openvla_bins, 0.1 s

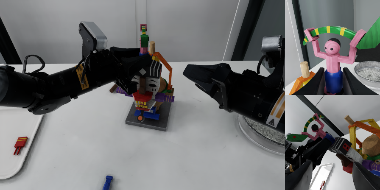R 105 -33 368, -67 -40 63, 56 30 77, 50. L -2 -87 440, 85 -38 35, 52 61 -60, 23. Camera 470, -1 -76 -65

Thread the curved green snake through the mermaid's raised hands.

128 128 128 128 128 128 128 128 128 127 127 120 121 0
